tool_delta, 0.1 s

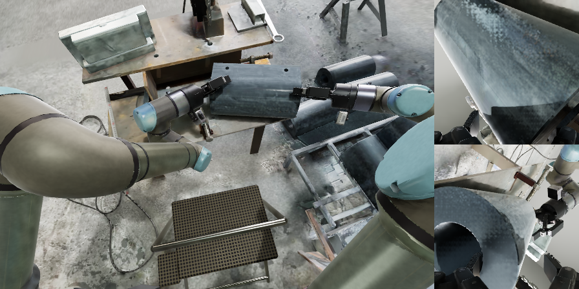R 225 587 483, -93 19 32, -35 -77 -53, 77. L -15 595 540, 72 27 64, -54 80 27, 79. Camera 730, -5 89 45, 100 5 0

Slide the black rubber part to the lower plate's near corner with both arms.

R502501502500500500499 L501499501500500500501
